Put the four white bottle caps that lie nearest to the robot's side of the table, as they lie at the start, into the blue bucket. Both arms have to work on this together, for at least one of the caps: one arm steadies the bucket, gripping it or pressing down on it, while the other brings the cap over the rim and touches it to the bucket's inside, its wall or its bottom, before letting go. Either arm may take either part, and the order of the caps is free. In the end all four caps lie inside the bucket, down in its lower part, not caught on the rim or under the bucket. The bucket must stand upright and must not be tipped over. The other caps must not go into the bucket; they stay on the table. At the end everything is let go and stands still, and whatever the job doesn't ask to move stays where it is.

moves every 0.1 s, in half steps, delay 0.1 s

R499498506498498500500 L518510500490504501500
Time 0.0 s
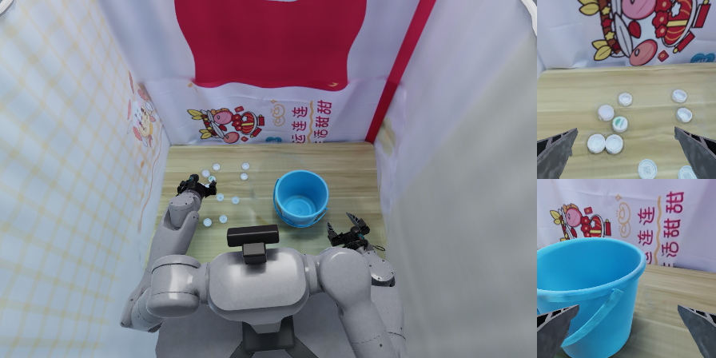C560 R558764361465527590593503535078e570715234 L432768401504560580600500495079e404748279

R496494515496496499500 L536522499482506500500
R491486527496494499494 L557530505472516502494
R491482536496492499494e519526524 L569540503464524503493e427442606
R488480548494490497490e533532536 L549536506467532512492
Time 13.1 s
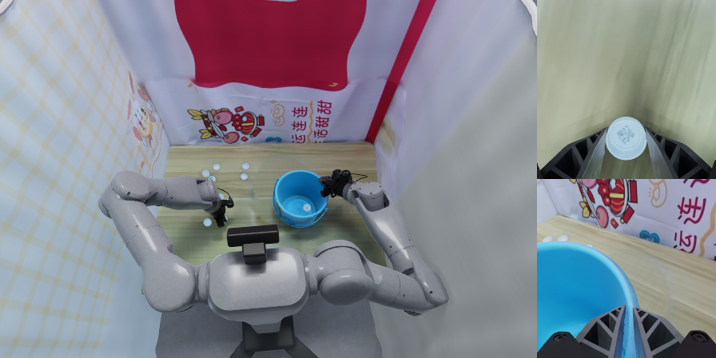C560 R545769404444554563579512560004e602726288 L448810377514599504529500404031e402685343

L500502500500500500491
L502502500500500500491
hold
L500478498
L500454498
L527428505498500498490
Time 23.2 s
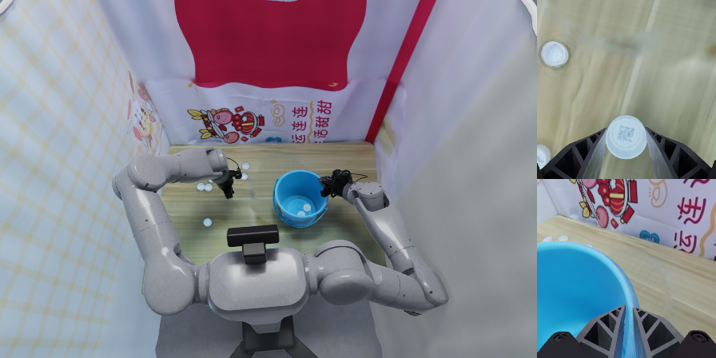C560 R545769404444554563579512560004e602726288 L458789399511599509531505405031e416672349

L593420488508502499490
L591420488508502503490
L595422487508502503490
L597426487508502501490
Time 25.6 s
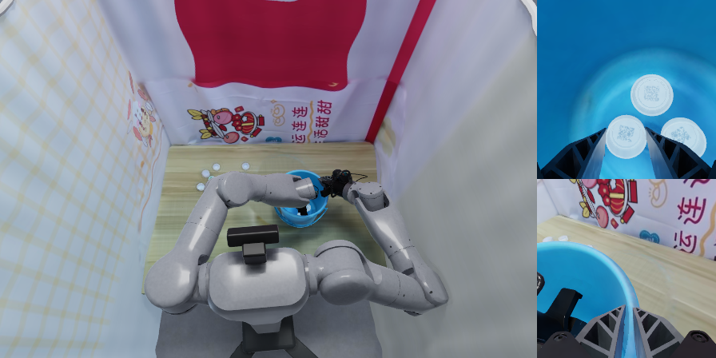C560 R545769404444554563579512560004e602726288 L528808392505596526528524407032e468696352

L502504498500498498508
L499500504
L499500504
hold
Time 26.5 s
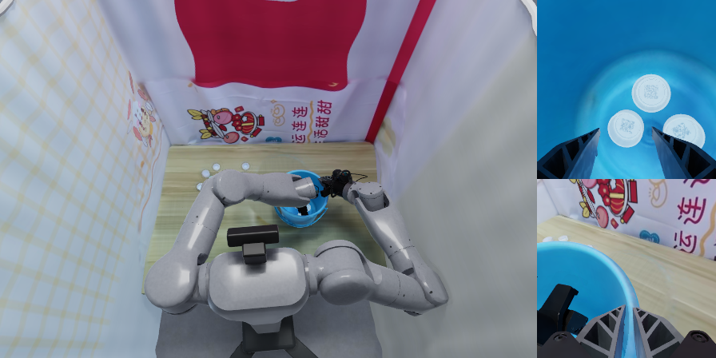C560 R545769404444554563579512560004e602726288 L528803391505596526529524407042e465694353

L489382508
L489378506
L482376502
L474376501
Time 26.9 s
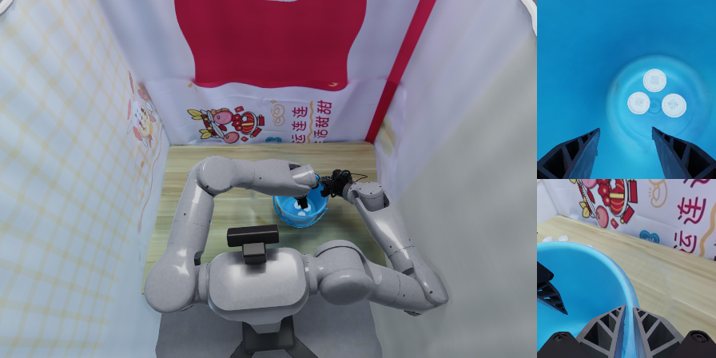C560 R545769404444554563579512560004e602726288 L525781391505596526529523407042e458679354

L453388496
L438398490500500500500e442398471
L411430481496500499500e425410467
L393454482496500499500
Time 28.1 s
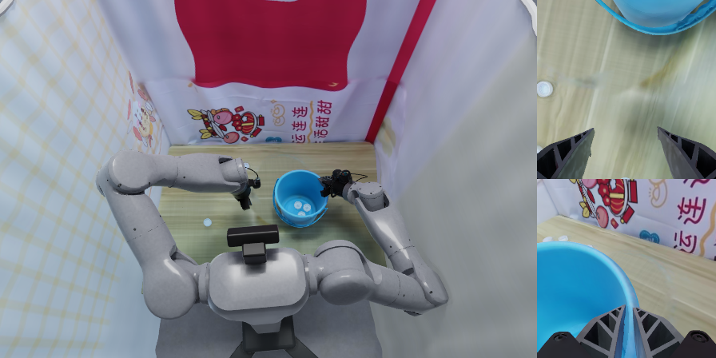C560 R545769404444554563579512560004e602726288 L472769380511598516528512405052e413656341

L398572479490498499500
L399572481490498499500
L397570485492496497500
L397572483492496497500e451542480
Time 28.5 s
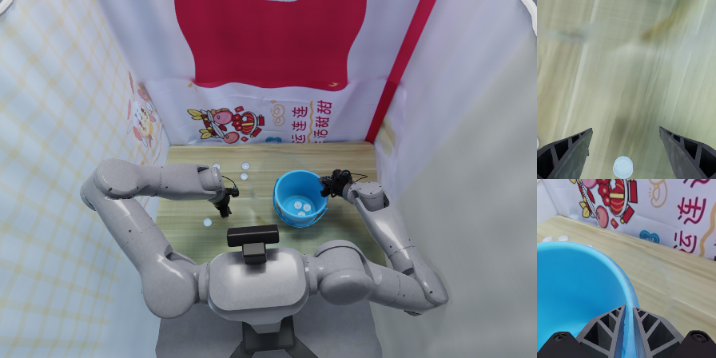C560 R545769404444554563579512560004e602726288 L450785376513599510528506404054e402663337

L401568485492496499500e455544482
L409566484492496499500
L432548489494498499500
L448534491
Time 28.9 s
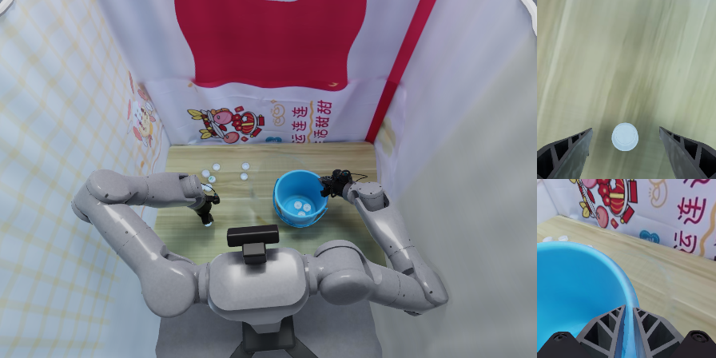C560 R545769404444554563579512560004e602726288 L435796374514599506529501404054e396669335

L475516497
L489508495
hold
hold
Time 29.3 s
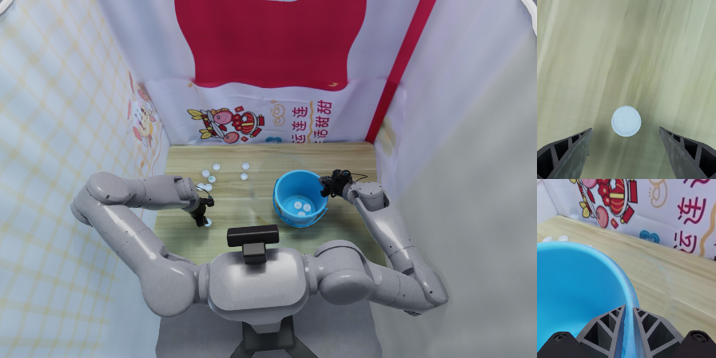C560 R545769404444554563579512560004e602726288 L430799373514599505529500404054e395672335

hold
L500520500
L502540500
L504546497
L504542497
L504532499
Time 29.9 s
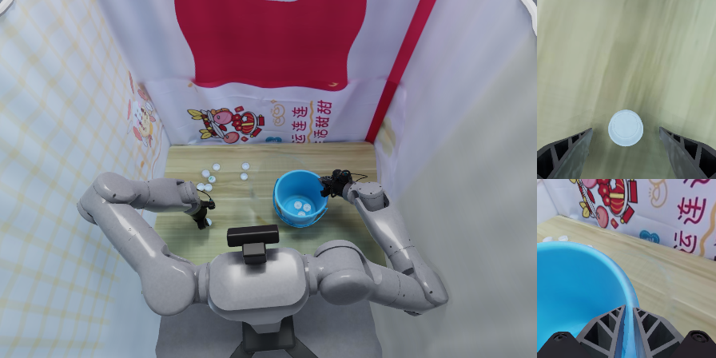C560 R545769404444554563579512560004e602726288 L430806373514599505529500404054e396676337

L504524501
L504512501500500500467
L502506502500500500467
L502502502500500500480
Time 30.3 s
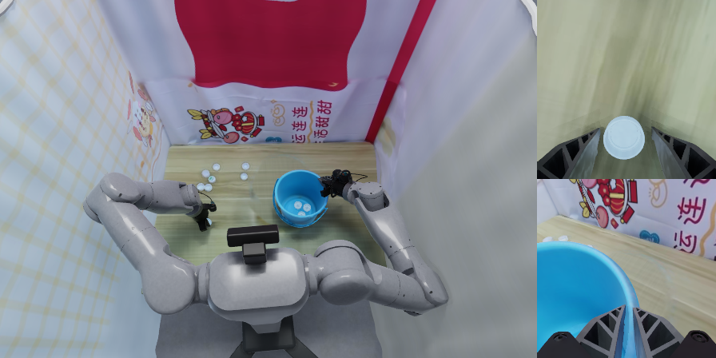C560 R545769404444554563579512560004e602726288 L431810373514599504529500404036e397679339

L502500502500500500491
L502500502500500500491
L502500502500500500491
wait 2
L500476500
L500452498
L531426506500500502490
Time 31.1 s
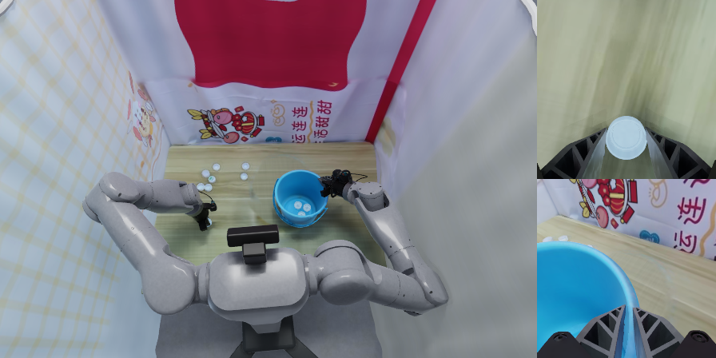C560 R545769404444554563579512560004e602726288 L431808373514599504529500404031e397677339

L562416510499500506490
L591414516499502506490
L597418517501502506490e530470514
L599420519501504506490e535474518
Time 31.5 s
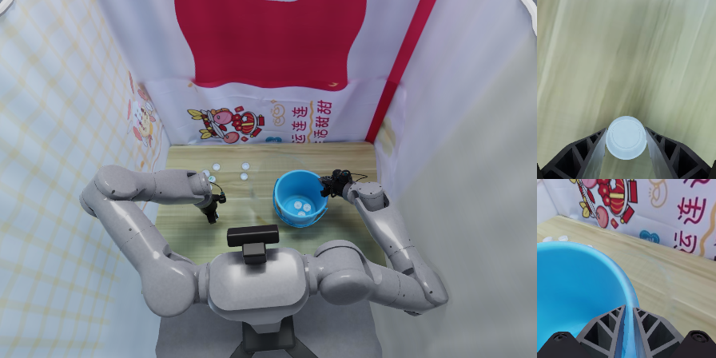C560 R545769404444554563579512560004e602726288 L446791375508600502531500405031e402668339

L601422517501504504490
L599422517501504506490
L597422517499502506490
L602426521501502506490
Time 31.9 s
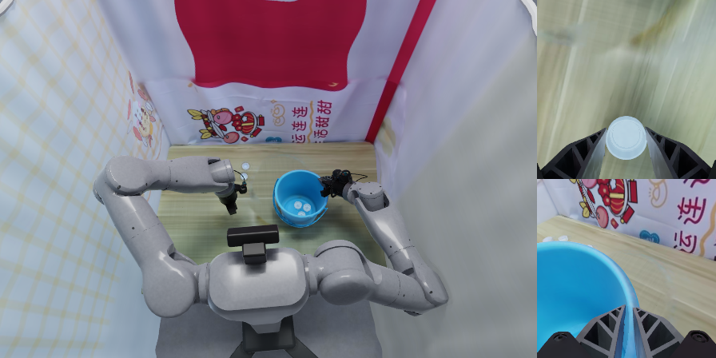C560 R545769404444554563579512560004e602726288 L465775377504600500531499405031e413662344

L604430521501502506490e597452517
L607440518501504506490e611454516
L606444524503504510490
L612458520501502510490
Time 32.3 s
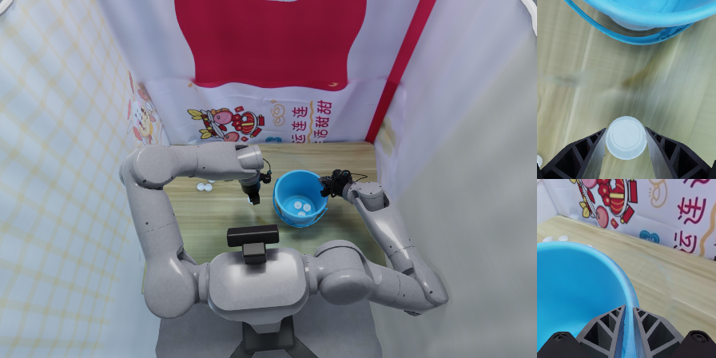C560 R545769404444554563579512560004e602726288 L486763380499600499530499405031e432656347

L619468519499502508490
L621490514497502508490e647502495
L621504516499502508490e663510479
L601540519501502510490
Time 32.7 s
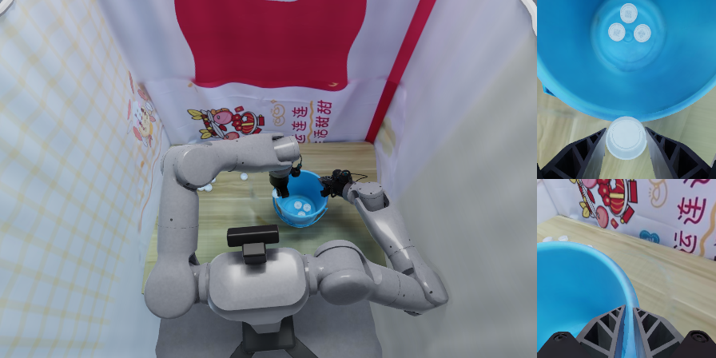C560 R545769404444554563579512560004e602726288 L507760382495600496530498405031e454658348

L585568519503502508490
L555602505
L533614502
L510622497
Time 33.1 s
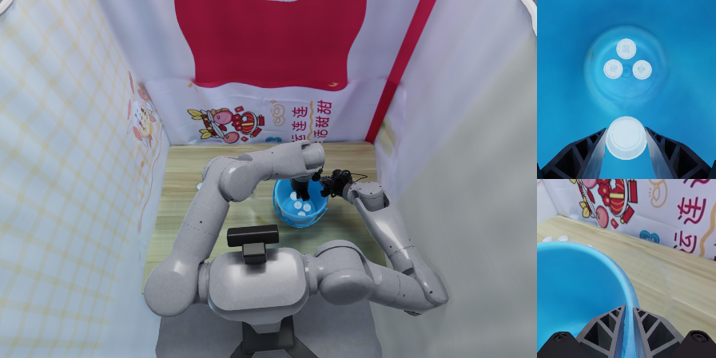C560 R545769404444554563579512560004e602726288 L522775385491600498529501404031e474672347

L501622494
L497610492
L497594492
L497570496
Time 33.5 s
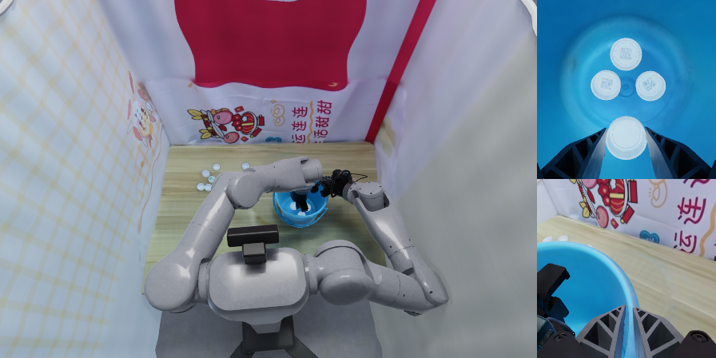C560 R545769404444554563579512560004e602726288 L523797385490599498529501404031e476691349

L499554494
L499536496
L499526496
L500512500500498500514
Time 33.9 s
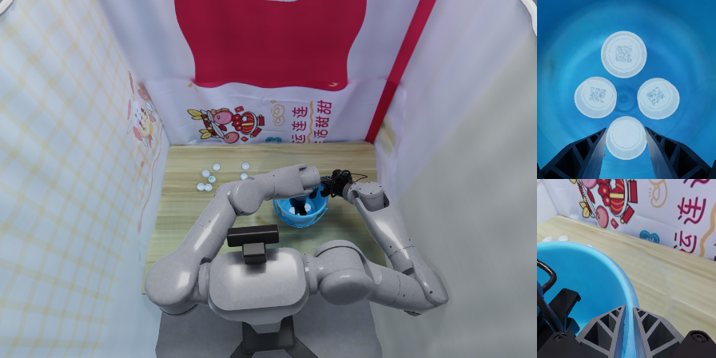C560 R545769404444554563579512560004e602726288 L522807384490599497529500404031e476701348

L502506498500498500512
L500502500500500500508
hold
hold
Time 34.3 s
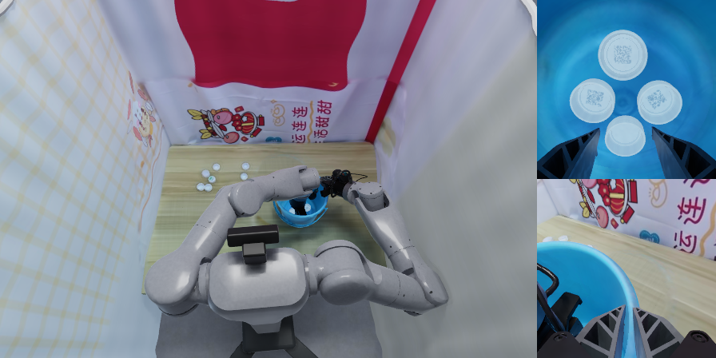C560 R545769404444554563579512560004e602726288 L522809384490599497530500404042e476702348

hold
L500478502
L503458504
L503424506
L501402506
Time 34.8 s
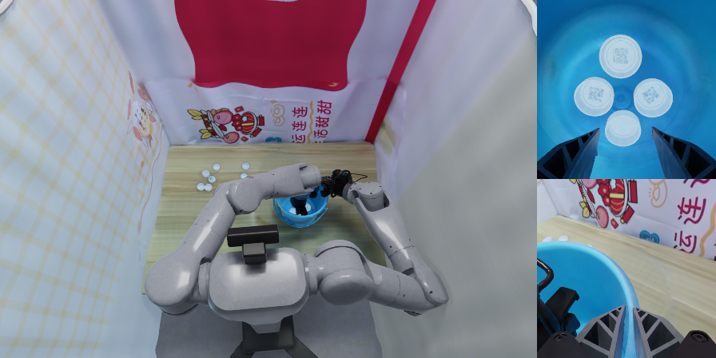C560 R545769404444554563579512560004e602726288 L523803383491600496530499405042e475697349

R500500500500500500529 L498390514
R500500500500500500530 L498388512
R500500500500500500522 L499388510
R498500500500500500505 L501388508
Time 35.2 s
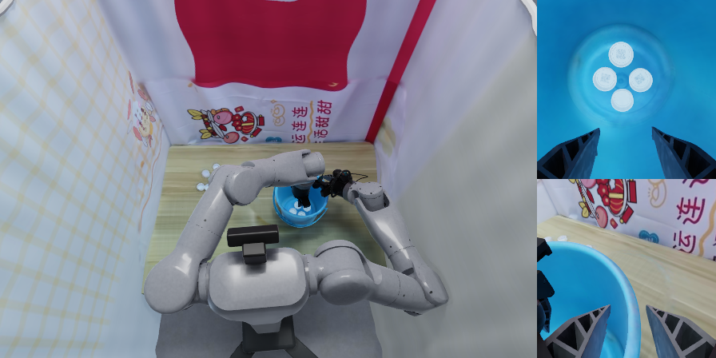C560 R545769404444554563579512560030e602726288 L524782384491600496530499405042e475679348

R505480493 L493390507
R510460487 L486390504
R528436486 L478404501508500485500
R543426486 L474416499512500468500
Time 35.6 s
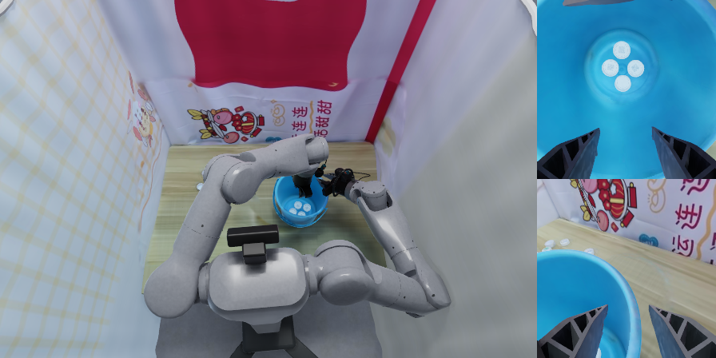C560 R547763402444554563579513560032e603724287 L523761384493600497529500404042e474661343

R548440496 L467434492510498468500
R543462502 L470450490509498473500
R525484505 L483474492504500485500
R510496503 L492488497
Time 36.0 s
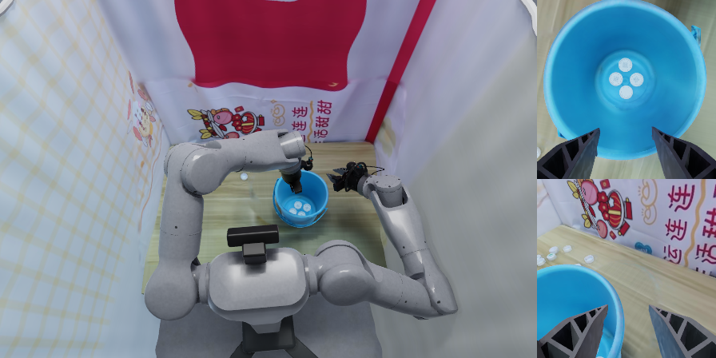C560 R555753402444554563579512560032e605720284 L518749383514599505530500405042e457646341

hold
hold
hold
hold
